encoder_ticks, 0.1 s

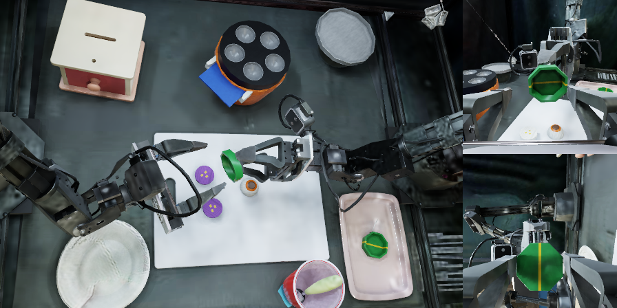R joints 10 11 46 17 -59 82, -38 28 173, 7 100 -1, -3 -1 -100, 52. L joints -35 6 57 -59 -76 25, -50 78 175, 35 -94 0, -94 -35 -1, 67. Camera -249 213 854, 30 -24 -92, -7 -97 23
2160,2177,2568,2239,1377,2985,52,1645,2116,2692,1371,1181,2332,67

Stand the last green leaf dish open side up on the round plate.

2159,2177,2565,2235,1372,2982,40,1656,2124,2679,1396,1191,2336,67
